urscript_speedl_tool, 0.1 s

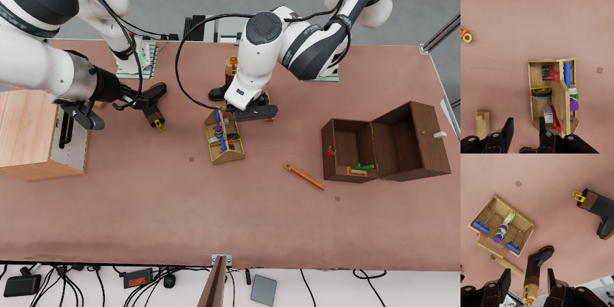R -260 520 350, 32 89 33, -79 6 61, 49. L 52 635 366, -4 100 3, -99 -3 -16, 35. Camera 936, 0 95 32, 100 0 0

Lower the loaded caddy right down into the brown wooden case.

speedl(in_tool([0.000, 0.000, 0.000, 0.00, 0.00, 0.00]), a=5) # right
rq_move(111) # right
speedl(in_tool([-0.057, 0.111, 0.013, -0.02, 0.06, -0.07]), a=5) # left
rq_move(157) # left
